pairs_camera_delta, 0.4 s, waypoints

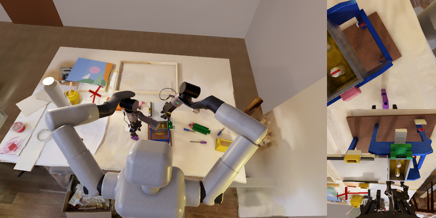R -2 27 1099, -48 45 76, -2 86 -52, 21. L -155 134 1174, 6 64 77, -44 71 -55, 34. Camera 1152, 3 -57 -82

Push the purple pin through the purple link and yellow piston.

R: position x=+0 y=+0 z=+0 rotation rx=+0.1 ry=+0.0 rz=+0.0 grip=+1 | L: position x=-20 y=-10 z=-9 rotation rx=+11.6 ry=-15.8 rz=+10.6
